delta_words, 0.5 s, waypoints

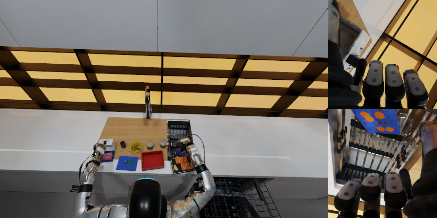R 147 846 455, -17 99 -4, 16 -1 -99, 52, tips -10 -63 143, -9 -130 145, 3 -82 91, 19 -84 92, 32 -91 84. L -431 843 426, -57 71 40, 30 -27 91, 65, tips -9 62 141, -9 144 141, 6 89 85, 19 95 84, 32 100 78. Camera 963, 2 71 71, 100 -3 0

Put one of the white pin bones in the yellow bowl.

R right 0 tipaway 0 open 2t500500500i500500500l500500500 L right 5 down 17 near 4 tipnear 5 ccw 8 tipright 26 close 14t502507500i503493501r500500500
